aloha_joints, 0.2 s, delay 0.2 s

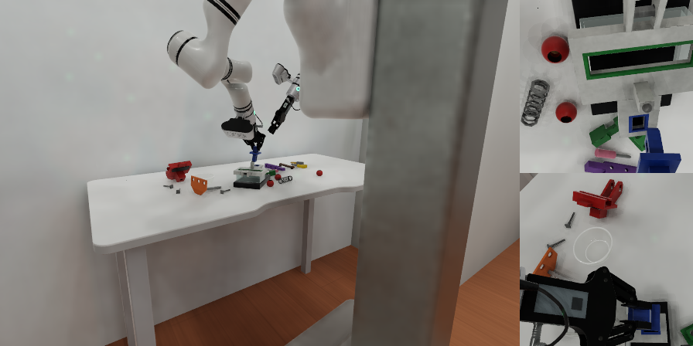R joints 48 72 -136 -95 86 46 13, 354 -63 189, 17 52 -84, 63 -71 -31, 22. L joints -27 -104 -53 -94 -37 45 6, 373 -2 128, 42 -55 -72, 84 54 8, 16. Camera -428 576 273, 78 -58 -24, -60 -80 0
[-0.479, -1.822, -0.922, -1.641, -0.639, 0.777, 0.103, 0.25, 0.842, 1.250, -2.370, -1.661, 1.508, 0.809, 0.224, 0.36]

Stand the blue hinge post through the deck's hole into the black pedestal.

[-0.438, -1.853, -0.934, -1.603, -0.656, 0.735, 0.081, 0.00, 0.842, 1.250, -2.370, -1.661, 1.508, 0.809, 0.224, 0.37]
